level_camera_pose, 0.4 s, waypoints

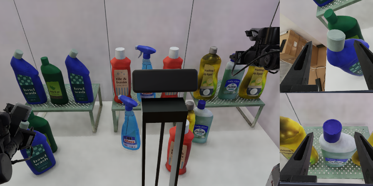R 408 314 735, -3 34 94, 100 0 3, 62. L -386 433 451, -30 33 89, 86 50 10, 64. Camera 692, 0 56 83, 100 0 0
R602579434497534594600500503062 L404608363470533589586550510064

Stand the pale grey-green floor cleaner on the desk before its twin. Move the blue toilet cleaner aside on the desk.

R602583441497533594600500503062 L401614369470534589586550510064
